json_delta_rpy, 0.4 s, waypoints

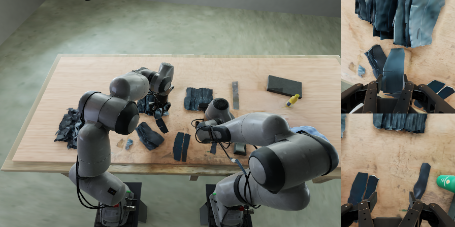R 374 -197 137, 17 6 -98, 8 -100 -4, 70. L 475 97 129, -32 19 -93, 17 -95 -25, 48. Camera -174 -15 1178, 53 2 -85, 2 -100 -1

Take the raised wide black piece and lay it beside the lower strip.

{"right": {"position": {"x": 20.5, "y": 74.4, "z": 41.3}, "rotation": {"roll": 1.7, "pitch": -8.0, "yaw": 11.9}, "grip": 0.78}, "left": {"position": {"x": 6.7, "y": -90.3, "z": 15.5}, "rotation": {"roll": -3.8, "pitch": 3.7, "yaw": -6.2}, "grip": 0.09}}
